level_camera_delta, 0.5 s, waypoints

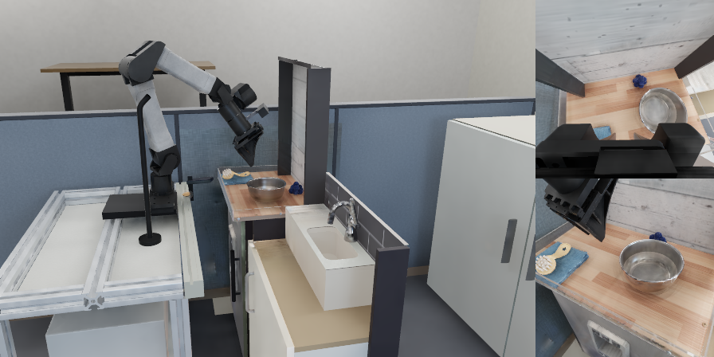R -56 398 1366, 58 81 -1, 1 -2 -100, 34. Camera 486, 0 32 95, 100 0 0

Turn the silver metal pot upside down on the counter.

R543511460499517473501
